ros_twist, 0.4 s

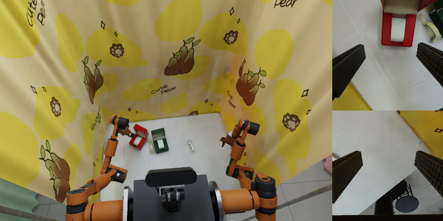R 371 -406 226, -2 -1 -100, -71 -70 3, 73. L 559 265 176, 16 -9 -98, -46 -89 1, 73. Camera -137 13 1481, 57 -2 -82, -8 -100 -3

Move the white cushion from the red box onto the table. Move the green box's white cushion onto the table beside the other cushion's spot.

right_twist: {linear: {x: 0.000, y: 0.000, z: 0.000}, angular: {x: 0.00, y: 0.00, z: 0.00}}
right_gripper: {position: 0.073}
left_twist: {linear: {x: 0.027, y: -0.061, z: -0.027}, angular: {x: -0.01, y: -0.08, z: -0.18}}
left_gripper: {position: 0.073}
